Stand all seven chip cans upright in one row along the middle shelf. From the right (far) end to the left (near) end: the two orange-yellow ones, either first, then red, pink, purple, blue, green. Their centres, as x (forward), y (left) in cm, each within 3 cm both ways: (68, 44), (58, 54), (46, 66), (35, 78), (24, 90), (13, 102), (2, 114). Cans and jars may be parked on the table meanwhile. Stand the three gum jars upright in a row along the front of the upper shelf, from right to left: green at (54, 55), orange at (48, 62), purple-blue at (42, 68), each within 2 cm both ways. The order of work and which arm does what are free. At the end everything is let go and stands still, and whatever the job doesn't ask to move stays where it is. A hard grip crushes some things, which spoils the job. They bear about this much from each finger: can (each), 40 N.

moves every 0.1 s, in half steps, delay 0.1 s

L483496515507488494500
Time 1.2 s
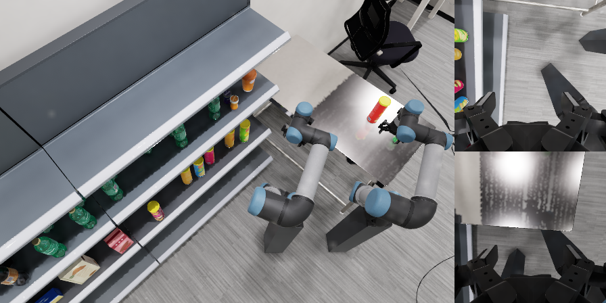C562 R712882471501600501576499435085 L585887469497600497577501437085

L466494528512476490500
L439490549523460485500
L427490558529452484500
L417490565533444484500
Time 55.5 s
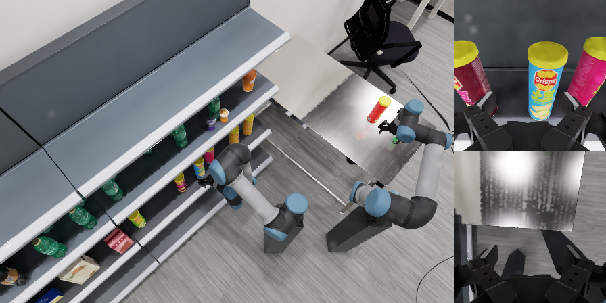C562 R712882471501600501576499435085 L464973463439550562571500570085

L525500514
hold
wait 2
L480508518
L461514538
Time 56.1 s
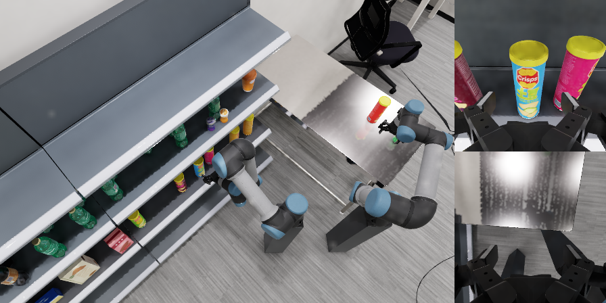C562 R712882471501600501576499435085 L465974465439550562571500570085

L440518561
L435520564
L437520564
L444520558
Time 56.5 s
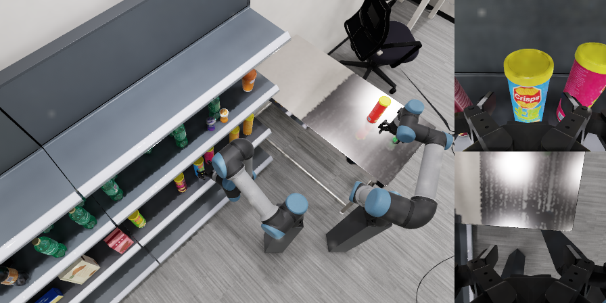C562 R712882471501600501576499435085 L454977476439550562571500570085

L458516543
L469512532
L485506515498500501460
L493500506498500501460
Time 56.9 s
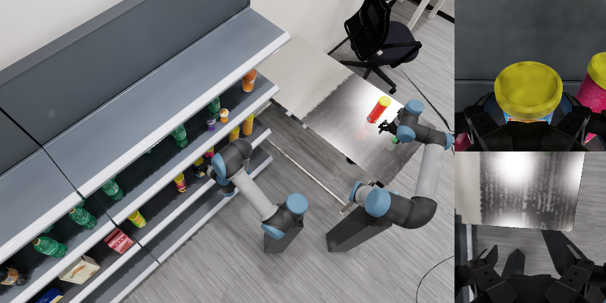C562 R712882471501600501576499435085 L447979482439550562571500570083

L500498500498500501460
L501494502500500500460
L501486502500500500460
L501478502501500502460
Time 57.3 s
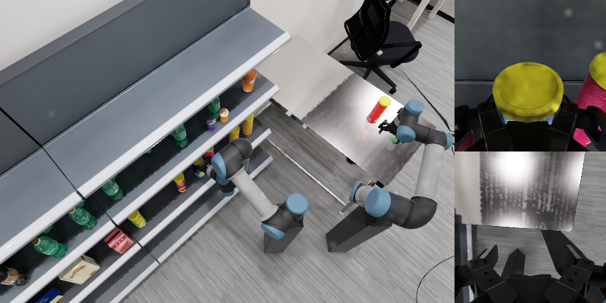C562 R712882471501600501576499435085 L448979482439551561571500570064

L501464502501500502460
L499456502
L499464502
L499480502
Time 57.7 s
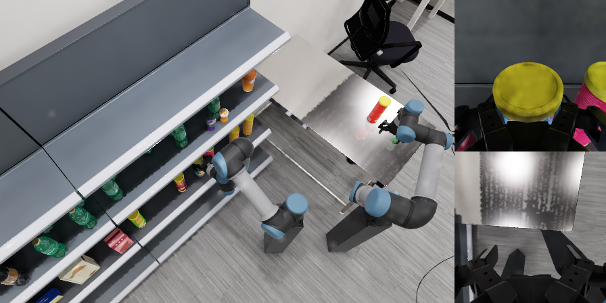C562 R712882471501600501576499435085 L448973482439550561571501570064

L501494502
L499494502
L499494502
L498494501
hold
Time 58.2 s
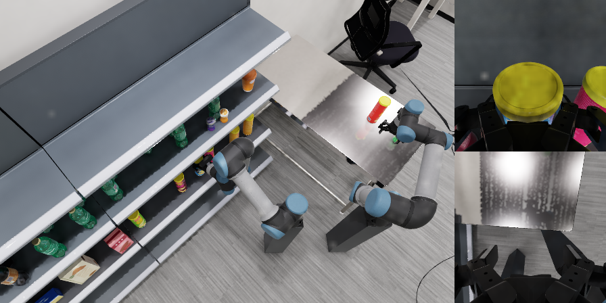C562 R712882471501600501576499435085 L448973482439550561571501570064

hold
hold
hold
L503498466
L504494432
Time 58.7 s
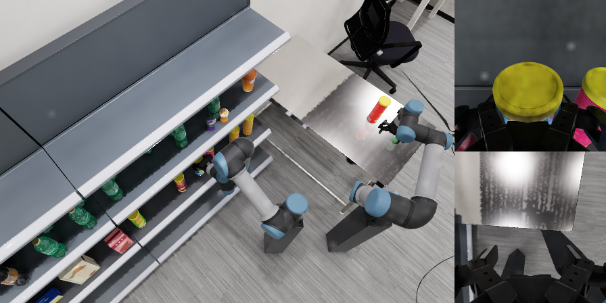C562 R712882471501600501576499435085 L448972481439550561571501570064

L505490386
L503488364
L486488350
L470488351
